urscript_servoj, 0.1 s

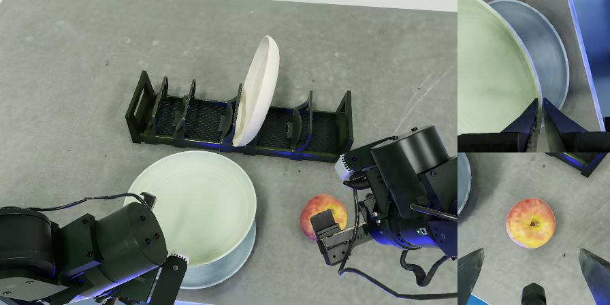R joints 35 65 46 -41 3 4, 235 -150 118, 41 24 -88, 51 -86 0, 88. L joints -65 64 38 -42 -17 45, 150 109 92, 42 -22 -88, -85 23 -47, 4. Camera -36 -19 623, 58 8 -81, 14 -99 0
servoj([0.6175, 1.1347, 0.8045, -0.7182, 0.0471, 0.0695]) # right
rq_move(0) # right
servoj([-1.1431, 1.1087, 0.6692, -0.7266, -0.3023, 0.7859]) # left
rq_move(244) # left

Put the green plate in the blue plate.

servoj([0.6059, 1.1260, 0.8155, -0.7205, 0.0293, 0.0156]) # right
servoj([-1.2104, 1.1283, 0.6171, -0.6939, -0.3765, 0.8360]) # left
rq_move(255) # left
